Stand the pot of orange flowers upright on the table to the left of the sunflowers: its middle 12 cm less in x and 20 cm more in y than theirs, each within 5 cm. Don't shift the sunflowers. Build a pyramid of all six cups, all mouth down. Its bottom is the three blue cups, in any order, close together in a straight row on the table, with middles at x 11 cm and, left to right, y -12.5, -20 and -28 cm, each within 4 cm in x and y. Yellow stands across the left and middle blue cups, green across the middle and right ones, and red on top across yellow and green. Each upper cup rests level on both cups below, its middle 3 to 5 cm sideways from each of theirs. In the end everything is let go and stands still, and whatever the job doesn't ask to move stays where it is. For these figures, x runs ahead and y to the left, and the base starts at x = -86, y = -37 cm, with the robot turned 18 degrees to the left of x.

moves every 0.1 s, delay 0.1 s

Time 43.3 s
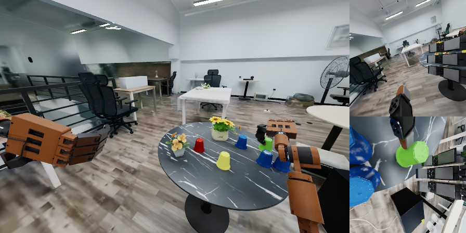C522 R646608412500600500400500495040e604624292 L400566355473519594590471532087e344589293 E500523

R500494501
R500499501
R500500500
hold
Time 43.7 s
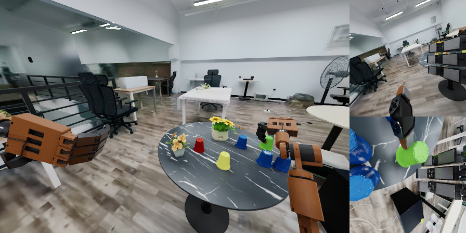C522 R647606412499600500400499495040e603623293 L400566355473519594590471532087e344589293 E500523

hold
R498498497499501499500e498500501
R493490490498504498500e492497504
R488479479496509497500e484494508
R485469467497513497500e479491511
R484462457499517498500e476490511
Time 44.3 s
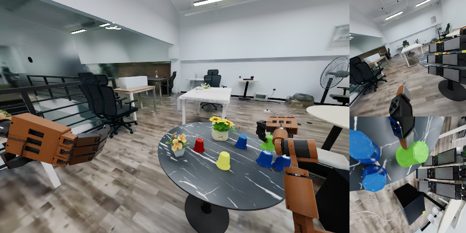C522 R643598403503600495400504507040e598621296 L400566355473519594590471532087e344589293 E500523

R483459451501518500500e475488511
R485463450503517502500e477489509
R487472458504514503500e482491506
R491484472504509502500e489495503
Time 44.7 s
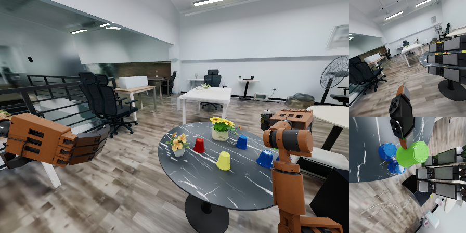C522 R637583383501600498405501531040e590617299 L400566355473519594590471532087e344589293 E500523

R496493489502504501500e496498501
R499499498
hold
hold
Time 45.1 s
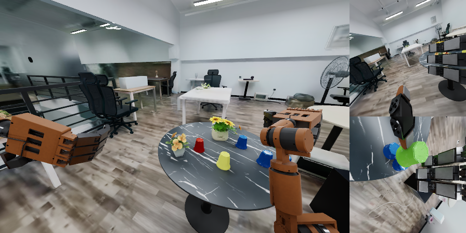C522 R635581380500600500406500534040e588616299 L400566355473519594590471532087e344589293 E500523

hold
R499504499
R498508498
R498512498
R500514499
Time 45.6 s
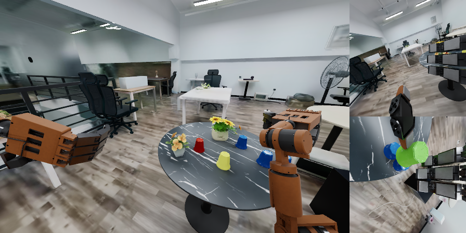C522 R635584380499600500406499534040e588618298 L400566355473519594590471532087e344589293 E500523

R500515500
R500515500
R500514499
R500508499
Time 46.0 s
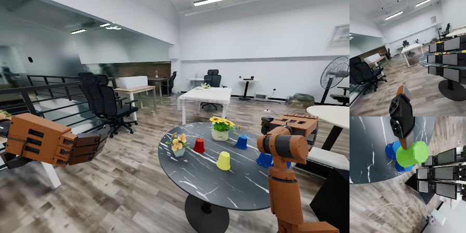C522 R634590380499600500406499534040e588621295 L400566355473519594590471532087e344589293 E500523

R501506500
R501507500
R500506500
R500505500
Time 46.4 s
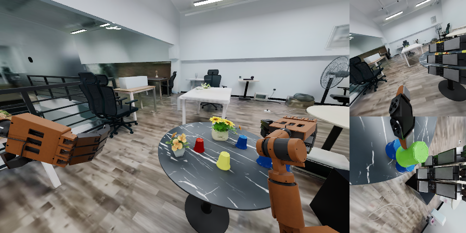C522 R634592380499600500406499534040e589622293 L400566355473519594590471532087e344589293 E500523

R500503499500500500516
R500501499500500500516
hold
hold
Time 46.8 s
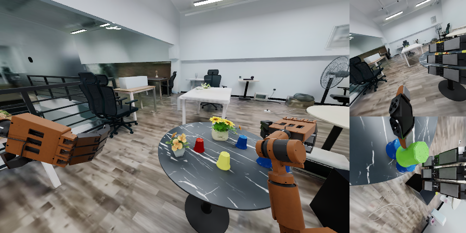C522 R634593380499600500406499534055e589623293 L400566355473519594590471532087e344589293 E500523

hold
hold
hold
R498500500500500500513
R496500500500500500513
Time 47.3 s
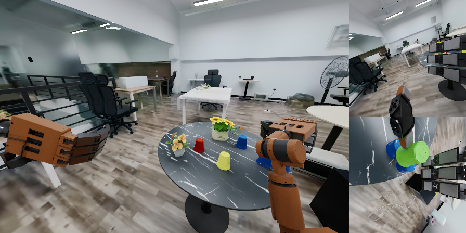C522 R634593380499600500406500534065e589623293 L400566355473519594590471532087e344589293 E500523

R495496499500500500509
R494493499500500500506
R496490499
R498487500
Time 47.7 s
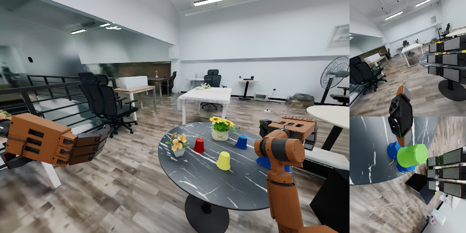C522 R632590379500600500406500534074e588621294 L400566355473519594590471532087e344589293 E500523

R499486500
R499486500
R499492500
R499491500
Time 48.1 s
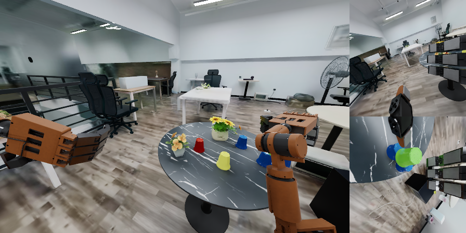C522 R632585379500600501406500534074e587618297 L400566355473519594590471532087e344589293 E500523

R500488500
R499485500
R499486500
R499492501
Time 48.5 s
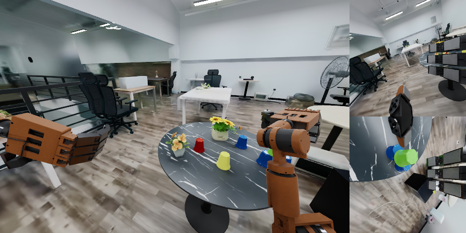C522 R632579379500600500406500534074e586616299 L400566355473519594590471532087e344589293 E500523

R500498501
hold
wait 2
R498501505e500499501
R494503520500498499500e499496503
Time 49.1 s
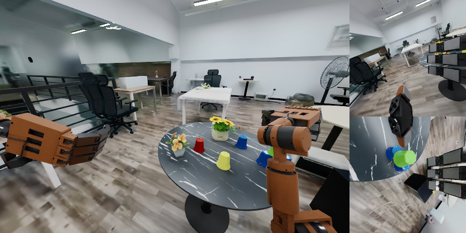C522 R632579380500600500406500534074e586614301 L400566355473519594590471532087e344589293 E500523

R488508539500495499500e499493506
R483513552501494499500e499490508
R479518559500493499500e498488510
R476523560499492499500e498486511
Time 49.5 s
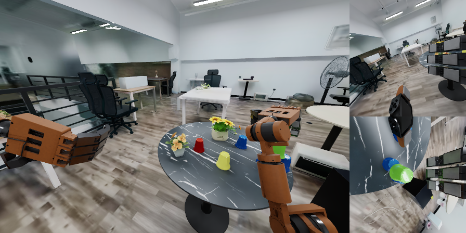C522 R625585401500600501404500526074e585611303 L400566355473519594590471532087e344589293 E500523

R476528555499492500500e498487510
R479528546499493500500e498488508
R483523534499494500500e499491506
R490514519499497500500e499494504
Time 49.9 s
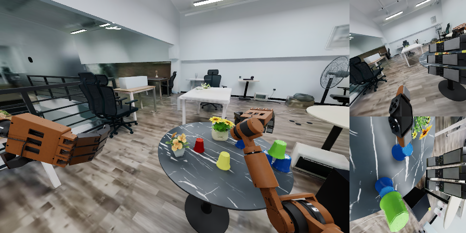C522 R615596421500600500401500516074e584606307 L400566355473519594590471532087e344589292 E500523

R497505507e500498502
hold
hold
hold
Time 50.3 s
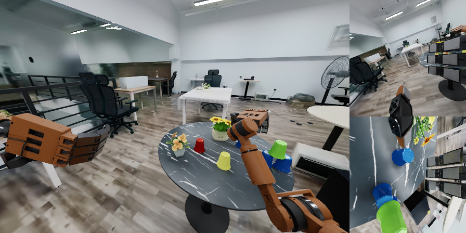C522 R614597423500600500401500515074e584606307 L400566355473519594590471532087e344589293 E500523

hold
R498514499e500508495
R493540496e500520487
R492547494e501522484
R497525495e501512491
R500505498
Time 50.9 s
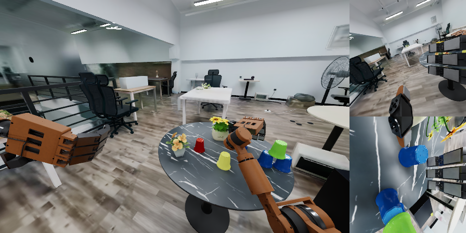C522 R612611421500600499401500515074e584610304 L400566355473519594590471532087e344589293 E500523

hold
hold
hold
R504502502500500500489
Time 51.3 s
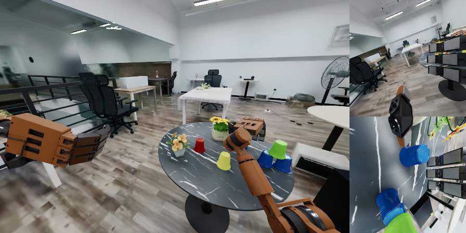C522 R612611421500600500401500515074e584611303 L400566355473519594590471532087e344589293 E500523

R507504503500500500489
R507504503500500500490
R506503503500500500488
R503501501500500500492
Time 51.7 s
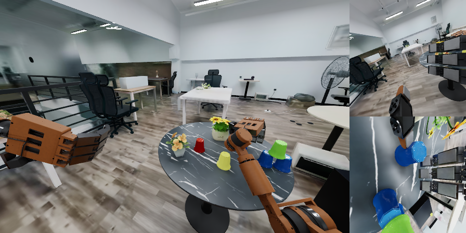C522 R614612423500600500401500515051e585611304 L400566355473519594590471532087e344589293 E500523

R501501500500500500489
hold
hold
hold
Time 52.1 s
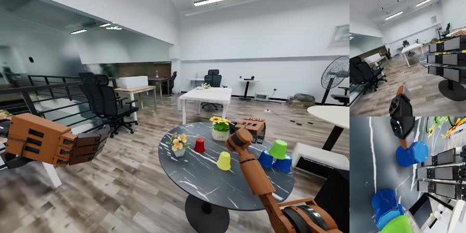C522 R614612423500600500401500515040e586611304 L400566355473519594590471532087e344589293 E500523

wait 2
R500499500
R500497500
R500492500
R500487500
R500485500
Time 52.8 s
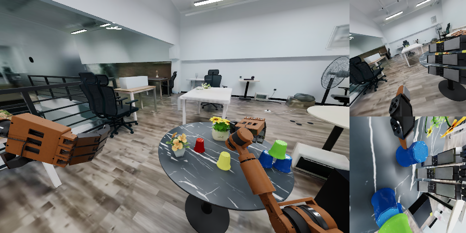C522 R615609423500600500401500515040e586610304 L400566355473519594590471532087e344589293 E500523

R500485500
R500486500
R500486500
R499486500
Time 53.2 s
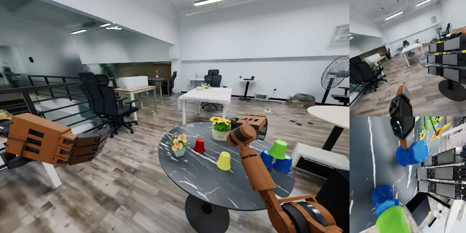C522 R615603423500600500401500515040e585608306 L400566355473519594590471532087e344589293 E500523

R499487501
R500487501
R500486500
R500486500
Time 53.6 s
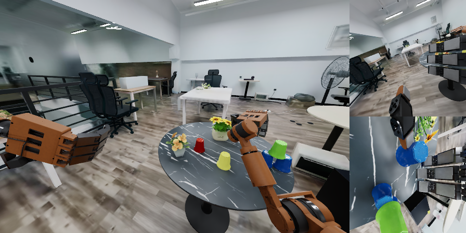C522 R615597423500600500401500515040e585605307 L400566355473519594590471532087e344589293 E500523

R500485500
R500486500e494493502
R500486500e494493502
R500486500
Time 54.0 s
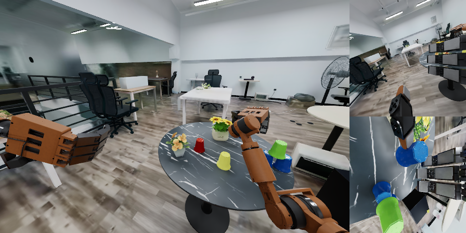C522 R615592423500600500401500515040e583602309 L400566355473519594590471532087e344589293 E500523

R500487500
R500493500
R500498500
hold
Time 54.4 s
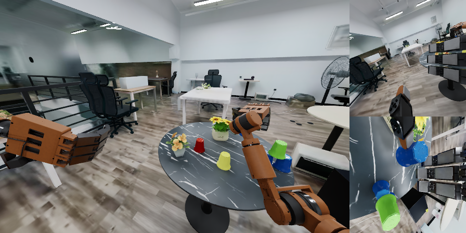C522 R615588423500600500401500515040e583600310 L400566355473519594590471532087e344589293 E500523

hold
R500501500e501501500
R501505499499499502500e503503499
R502511498498497504500e506507498
R503516498498496505500e510510496
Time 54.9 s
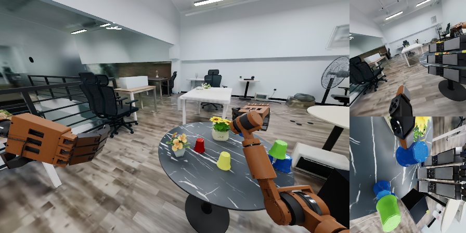C522 R615590422497600498401498513040e584602309 L400566355473519594590471532087e344589293 E500523

R504519497497495505500e512512495
R504519495497494506500e515514494
R503520494498493507500e518516492
R502519493498491506500e519517491
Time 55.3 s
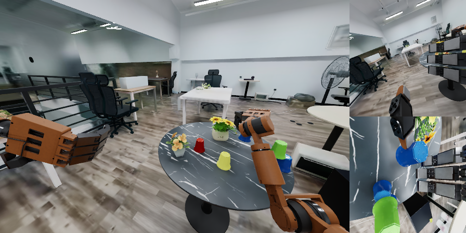C522 R616598420489599494401489504040e590607307 L400566355473519594590471532087e344589293 E500523

R501517491498490506500e521518489
R500513489499489505500e522518488
R499509487500488504500e523519485
R497505486501487503500e523518484
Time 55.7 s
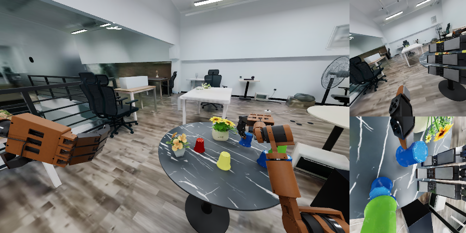C522 R616603416484598490402483488040e599615302 L400566355473519594590471532087e344589293 E500523

R496501484502486501500e524518482
R495497481503486500500e524517481
R492494479504486499500e523516481
R491492478505486498500e523514480
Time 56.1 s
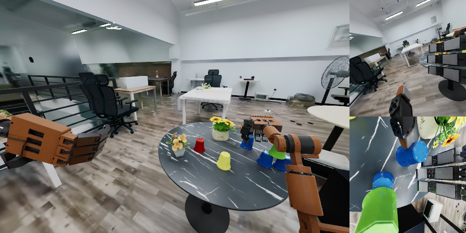C522 R614602408486599491407484467040e609622294 L400566355473519594590471532087e344589293 E500523

R490491477504487497500e522512481
R488490477504487496500e520510482
R487491478504488496500e518509482
R487491479504489496500e516507484
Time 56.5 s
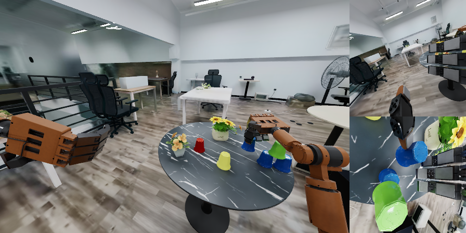C522 R610597398493600495414492450040e617626287 L400566355473519594590471532087e344589293 E500523

R489492481504491496500e514506486
R490494484503493496500e511504489
R492496488502494497500e508503492
R495498493501496499500e504502495
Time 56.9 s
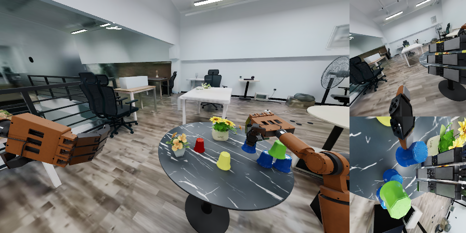C522 R606594391499600500420499440040e622628282 L400566355473519594590471532087e344589293 E500523

R498500498e501501498
hold
hold
hold
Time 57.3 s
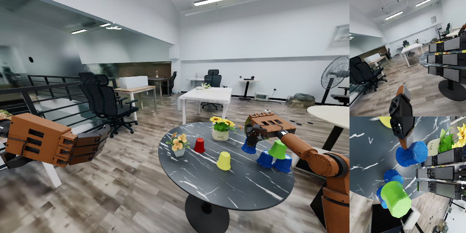C522 R606594391500600500421500439040e622629281 L400566355473519594590471532087e344589293 E500523

hold
R500505499
R501510499
R501512499
R501514499
R502514500
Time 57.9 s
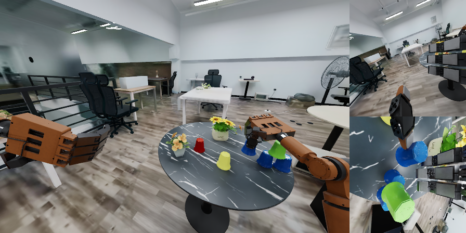C522 R606598390500600501421500439040e623631277 L400566355473519594590471532087e344589293 E500523

R502514500
R501512499
R501512499
R501513500
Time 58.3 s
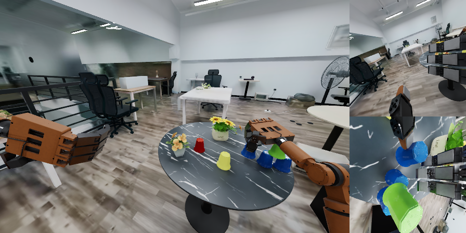C523 R608606388500600501420500440040e623636270 L400569354474519594590471531087e344592293 E500523

R501515500
R501515499
R501512499
R501509500
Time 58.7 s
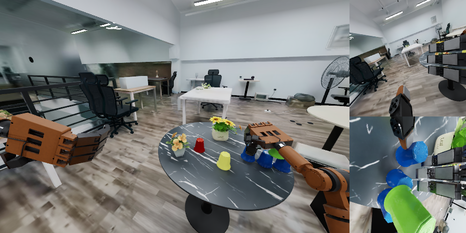C523 R608612388500600500420500440040e624637266 L400569354474519594590471531087e344592293 E500523

R502508500
R501507500
R500505500
R500502500500500500516
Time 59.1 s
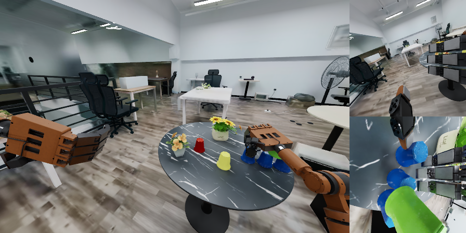C523 R609615388500600501420500440040e624638264 L400569354474519594590471531087e344592293 E500523

R500501500500500500516
hold
hold
hold
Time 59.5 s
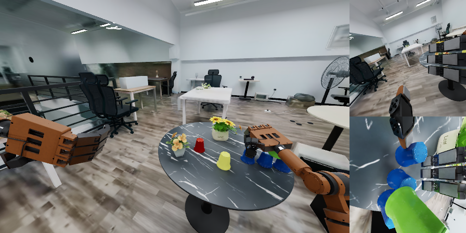C523 R609615388500600501420500440055e624638264 L400569354474519594590471531087e344592293 E500523

hold
hold
R499500498500500500513
R498500496500500500513
R498497494500500500509
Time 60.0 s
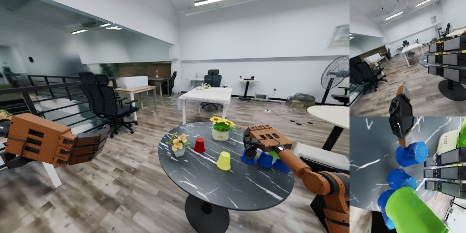C523 R609615387500600500420500440068e624638264 L400569354474519594590471531087e344592293 E500523

R497493494500500500507
R498489496
R500487499
R500486500
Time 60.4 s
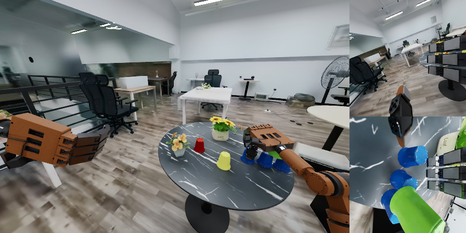C523 R608611385500600500420500440075e624638265 L400569354474519594590471531087e344592293 E500523

R500486499
R500491499
R500492500
R500488500
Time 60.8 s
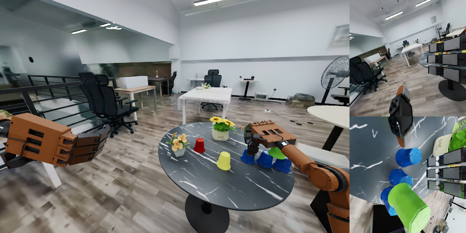C523 R608607385500600500420500440075e624636269 L400569354474519594590471531087e344592293 E500523

R500486500
R499485499
R499491499
R500497500
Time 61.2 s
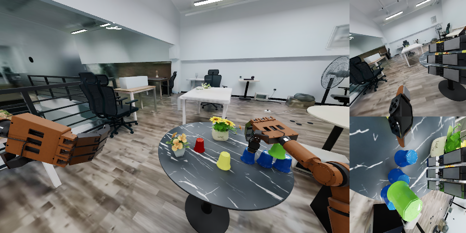C522 R607598387500600501421500439074e624632275 L400566355473519594590471532087e344589293 E500523

hold
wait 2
R488499500500497500500e501499502
R458496499501488500500e505496505
R430494494501479500500e510493509
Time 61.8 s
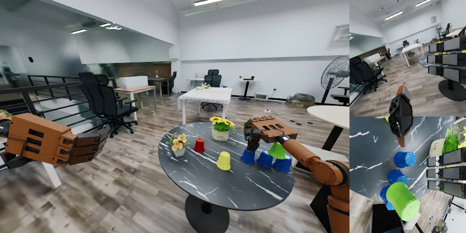C522 R600597387500600501425501433075e625630277 L400566355473519594590471532087e344589293 E500523

R418496486500474500500e512491511
R427500482499477500500e512492509
R453502485499485500500e508494506
R482502493500494500500e504498501
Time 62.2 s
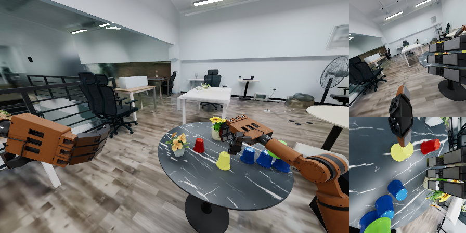C522 R570597380500600500450500413075e628628280 L400566354472519594590471532087e344589292 E500523

R497500499
hold
hold
hold
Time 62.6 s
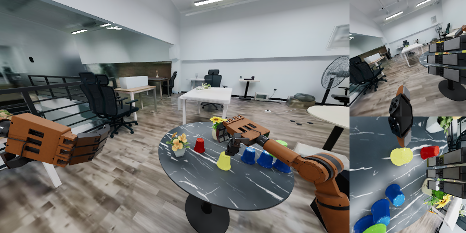C522 R569597380500600501451500413075e630629277 L400566355473519594590471532087e344589293 E500523

R501515498e503506488
R503541491e509515464
R503546488e510515459
R501523492e505507479
R500505497
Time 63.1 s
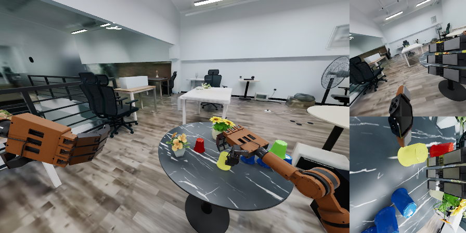C522 R571611377500600500451500413074e632632268 L400566355473519594590471532087e344589293 E500523

hold
hold
hold
R499502504500500500488
R498504508500500500488
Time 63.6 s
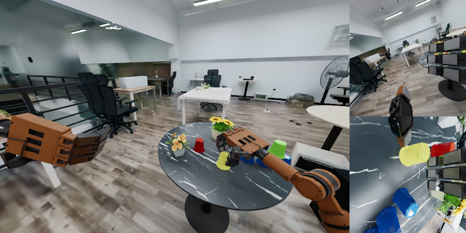C522 R570610378499600501451500413060e632632268 L400566355473519594590471532087e344589293 E500523

R498503508500500500491
R499503507500500500488
R499502504500500500491
R500500501500500500490
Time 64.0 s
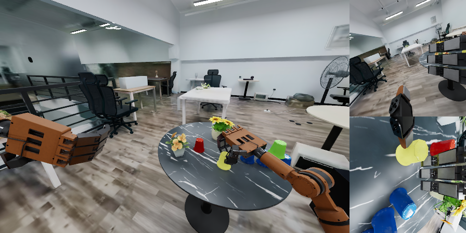C522 R570612380500600501450500413039e632632269 L400566355473519594590471532087e344589293 E500523

hold
hold
hold
hold
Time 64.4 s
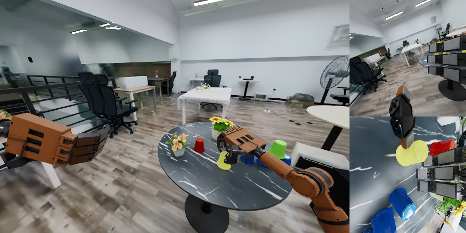C522 R570612380500600501451500413041e632632269 L400566355473519594590471532087e344589293 E500523

hold
R500499500
R500497500
R500492500
R499487500
R500486500
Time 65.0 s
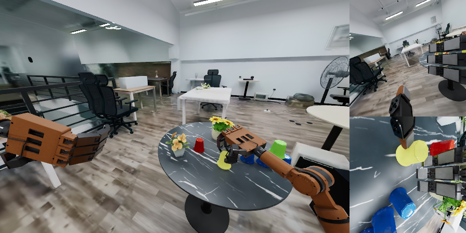C522 R570609380500600500451500413041e631631271 L400566355473519594590471532087e344589293 E500523

R500486500
R500485500
R500485500
R500486500
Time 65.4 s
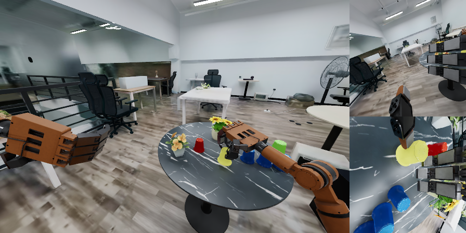C522 R570603380500600500451500413041e630630275 L400566355473519594590471532087e344589293 E500523

R500486500
R500485500
R500485500
R500485500
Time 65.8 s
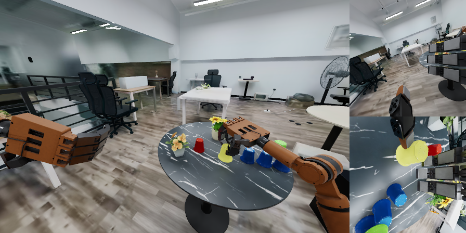C522 R570597380500600500451500413041e630627280 L400566355473519594590471532087e344589293 E500523

R500486500
R500492501
R500497501
hold
